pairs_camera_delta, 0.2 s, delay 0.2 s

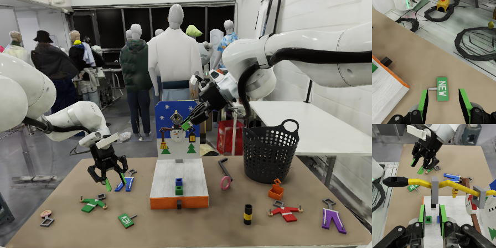R 0 2 808, -76 62 20, -2 -34 94, 25. L -247 216 812, 48 83 -28, -76 23 -61, 48. Camera 611, -2 -94 -34

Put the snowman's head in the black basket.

R: position x=-25 y=+20 z=+10 rotation rx=+0.6 ry=+0.5 rz=+0.3 grip=+1 | L: position x=+0 y=+0 z=+0 grip=-1
